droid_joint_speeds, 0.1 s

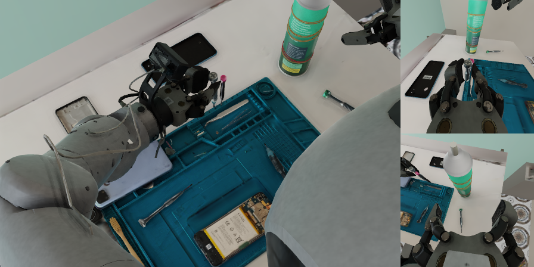R joints -108 -78 125 -133 -51 -28 63, 352 -352 198, 78 20 -59, 24 -97 0, 121. L joints 14 -80 41 -48 20 -30 50, 442 -82 114, 9 -99 -13, -99 -10 8, 16. Camera 29 236 858, 39 -28 -88, -58 -82 0

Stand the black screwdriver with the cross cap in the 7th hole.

[0.00, 0.00, 0.00, 0.00, 0.00, 0.00, 0.00, 0.00, 0.01, -0.02, 0.01, 0.01, -0.01, 0.00, 0.00, 0.92]
